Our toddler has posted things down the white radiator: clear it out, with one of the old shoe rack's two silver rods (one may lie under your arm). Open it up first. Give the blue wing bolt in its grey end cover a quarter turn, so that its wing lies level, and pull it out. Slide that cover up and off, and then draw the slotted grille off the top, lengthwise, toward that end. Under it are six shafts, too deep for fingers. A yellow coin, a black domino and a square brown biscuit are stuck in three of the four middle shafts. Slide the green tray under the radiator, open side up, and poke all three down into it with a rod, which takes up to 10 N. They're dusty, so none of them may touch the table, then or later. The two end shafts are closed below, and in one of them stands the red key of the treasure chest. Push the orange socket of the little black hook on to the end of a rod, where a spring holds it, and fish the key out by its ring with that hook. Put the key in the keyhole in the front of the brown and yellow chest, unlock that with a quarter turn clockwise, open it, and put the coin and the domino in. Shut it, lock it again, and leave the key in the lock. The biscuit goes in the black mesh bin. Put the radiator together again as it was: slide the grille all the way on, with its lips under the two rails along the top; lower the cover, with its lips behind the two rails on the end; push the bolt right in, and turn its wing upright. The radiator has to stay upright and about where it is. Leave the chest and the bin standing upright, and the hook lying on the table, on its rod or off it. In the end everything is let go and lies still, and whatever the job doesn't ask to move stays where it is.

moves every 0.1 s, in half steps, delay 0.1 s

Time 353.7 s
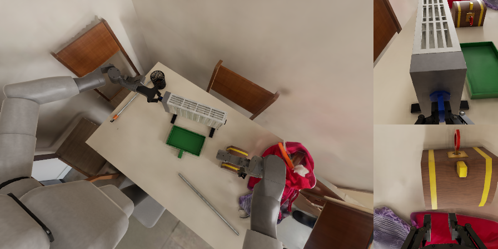C574 R563680246507600498538499593024e530590176 L469680334587538468465500406007e360614308

L502500501500500500514
L502500501500500500509
L500500500500500500507
L496502499
L496502499
L496502499
L482496505500502500509
L472492511500502500509
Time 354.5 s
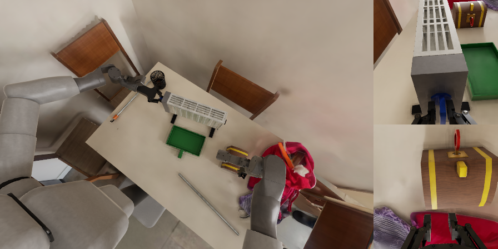C574 R563680246507600498538499593024e530590176 L469679334587537467464500407017e360614308

L470490518500498500506
L480494513
L483496508500498500510
L484496506500500500510
L481496509499500502507
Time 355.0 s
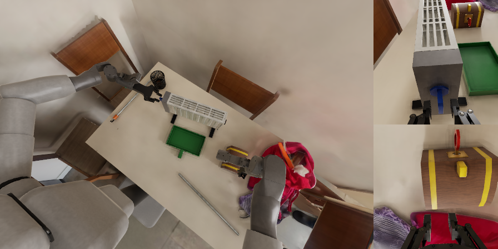C574 R563680246507600498538499593024e530590176 L465677336587537467464500407030e357614307

L483496510
L482496511
L480498511
L483500508
L488502507
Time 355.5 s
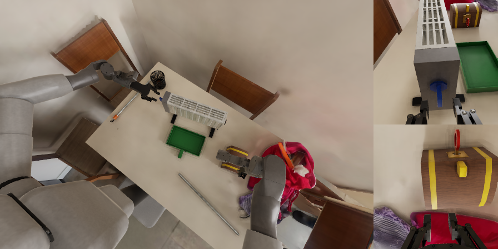C574 R563680246507600498538499593024e530590176 L462675337587537467464500407034e355613307

L493504504
L495504503
L495504503
L495504503
L495504503
L495504503
L495504503
L495502503
hold
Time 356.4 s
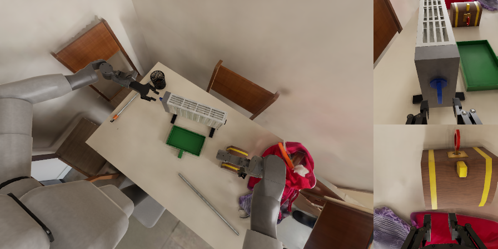C574 R563680246507600498538499593024e530590176 L461676337587537467464499407034e354613307

hold
hold
hold
hold
hold
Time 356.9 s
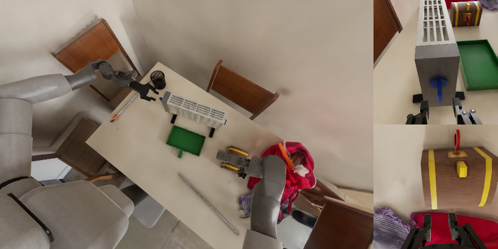C574 R563680246507600498538499593024e530590176 L461676337587538467464499407034e354613307

hold
hold
hold
hold
hold
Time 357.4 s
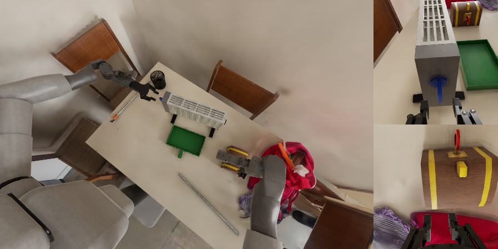C574 R563680246507600498538499593024e530590176 L461676337587538467464499407034e354613307

hold
hold
hold
hold
hold
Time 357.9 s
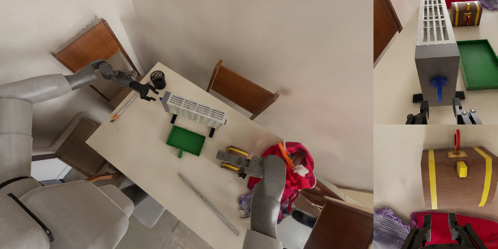C574 R563680246507600498538499593024e530590176 L461676337587538467465499407034e354613307

done
